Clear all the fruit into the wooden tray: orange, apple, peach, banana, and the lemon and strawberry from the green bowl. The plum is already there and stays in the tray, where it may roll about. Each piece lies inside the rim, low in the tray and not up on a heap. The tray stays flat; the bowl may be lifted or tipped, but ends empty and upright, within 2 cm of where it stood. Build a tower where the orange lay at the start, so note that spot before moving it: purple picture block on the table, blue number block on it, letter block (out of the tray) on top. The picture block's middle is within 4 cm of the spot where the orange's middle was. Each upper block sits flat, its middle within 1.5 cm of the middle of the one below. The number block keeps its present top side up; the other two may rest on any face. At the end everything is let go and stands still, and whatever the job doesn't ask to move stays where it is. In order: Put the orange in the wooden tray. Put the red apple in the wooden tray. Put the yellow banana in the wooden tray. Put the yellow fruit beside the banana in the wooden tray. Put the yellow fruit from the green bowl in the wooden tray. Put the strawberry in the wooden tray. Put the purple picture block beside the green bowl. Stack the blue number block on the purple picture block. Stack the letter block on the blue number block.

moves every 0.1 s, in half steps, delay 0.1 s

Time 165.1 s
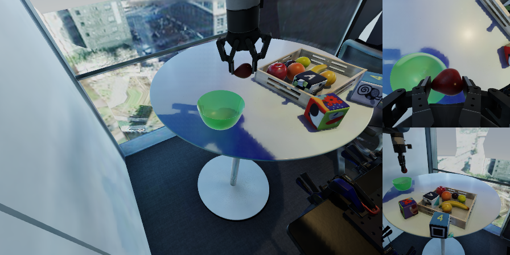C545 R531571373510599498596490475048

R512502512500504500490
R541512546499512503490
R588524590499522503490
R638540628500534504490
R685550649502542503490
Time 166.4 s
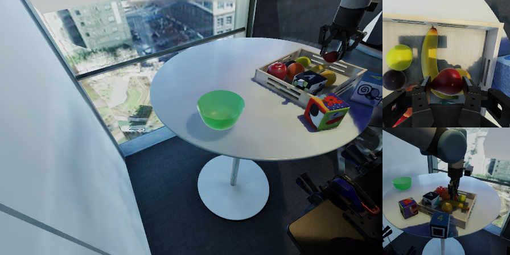C545 R631592420500600500558500418048

R548516499498510501490
R511510498
R500506500
R500506500
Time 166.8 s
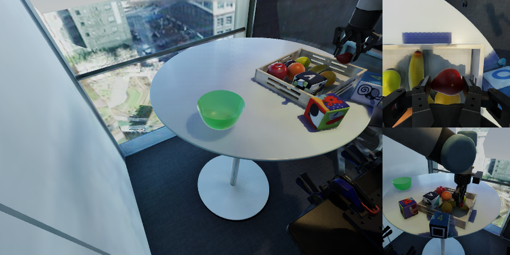C545 R637593420500600500554500416048

R500506500
hold
hold
hold
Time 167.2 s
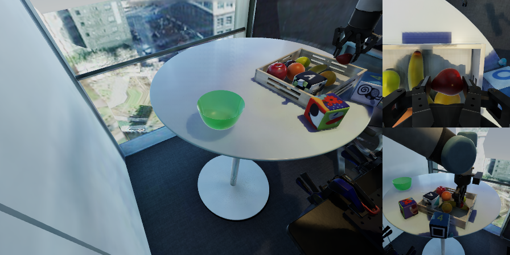C545 R637594420500600499554499416048

hold
R500510500
R500520500
R500528500
R500528500
R500528500
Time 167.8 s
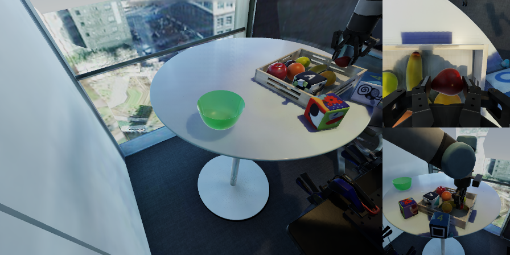C545 R637598420500600499554500416048

R499528498
R499528498
R499528498
R500528500
